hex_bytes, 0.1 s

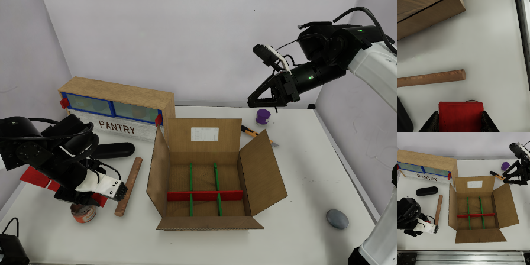R 134 324 473, -87 49 -3, -21 -43 -88, 50. L -235 526 345, 29 95 14, -28 23 -93, 43. Camera 678, 1 67 74, 100 -2 0

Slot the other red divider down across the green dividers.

79A8108807D981E8167A18447767BD8717FE84EA7F
